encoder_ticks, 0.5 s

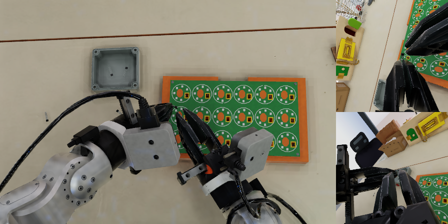R joints -13 -18 34 -18 35 6 -12, 308 15 119, 85 52 1, 50 -81 -31, 8. L joints -54 65 -56 -29 -27 34 -8, 323 42 112, 61 -59 -52, -75 -23 -62, 2. Camera 163 -12 690, 26 9 -96, 1 -100 -8
1905,1848,2436,1839,2441,2113,1915,8,1439,2788,1414,1712,1743,2431,1959,2

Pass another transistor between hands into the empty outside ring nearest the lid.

1898,1858,2433,1851,2448,2114,1919,9,1441,2788,1416,1712,1747,2426,1961,0
